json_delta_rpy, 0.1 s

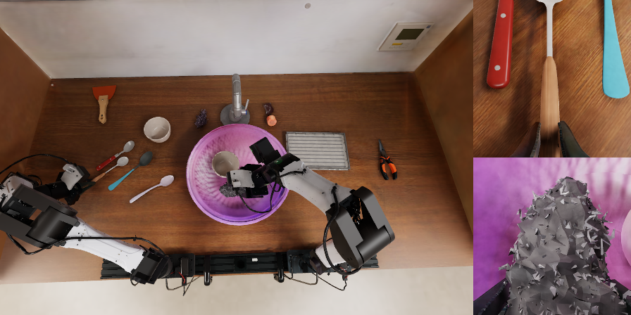R 240 -9 73, -6 54 -84, 99 16 3, 59. L 285 529 25, 44 -47 -76, -75 -66 -2, 12. Camera 28 25 915, 36 -2 -93, -3 -100 1

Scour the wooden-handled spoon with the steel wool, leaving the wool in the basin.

{"right": {"position": {"x": -0.7, "y": -0.4, "z": -0.7}, "rotation": {"roll": -0.2, "pitch": 0.1, "yaw": -0.2}, "grip": 0.51}, "left": {"position": {"x": 0.1, "y": -0.5, "z": -0.1}, "grip": 0.43}}
